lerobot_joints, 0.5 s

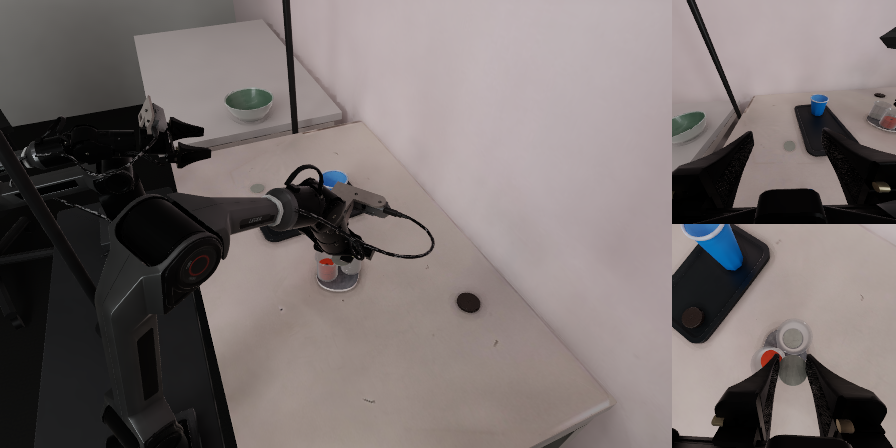R joints 27 105 -71 6 36 -16, 377 -82 90, 34 29 -90, 64 -77 -1, 35. L joints -2 -1 1 5 17 -7, 184 294 165, 97 0 -26, 0 -100 -1, 94. Camera 142 -600 702, 29 67 -69, 92 -39 0
{"right_j1.pos": 26.8, "right_j2.pos": 105.3, "right_j3.pos": -70.9, "right_j4.pos": 5.9, "right_j5.pos": 35.6, "right_j6.pos": -16.2, "right_grip.pos": 37, "left_j1.pos": -1.9, "left_j2.pos": -0.6, "left_j3.pos": 1.3, "left_j4.pos": 4.5, "left_j5.pos": 17.3, "left_j6.pos": -6.5, "left_grip.pos": 100}

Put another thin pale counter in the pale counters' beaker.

{"right_j1.pos": 27.0, "right_j2.pos": 105.5, "right_j3.pos": -72.2, "right_j4.pos": 5.7, "right_j5.pos": 35.5, "right_j6.pos": -16.1, "right_grip.pos": 24, "left_j1.pos": -1.9, "left_j2.pos": -0.6, "left_j3.pos": 1.3, "left_j4.pos": 4.5, "left_j5.pos": 17.3, "left_j6.pos": -6.5, "left_grip.pos": 100}
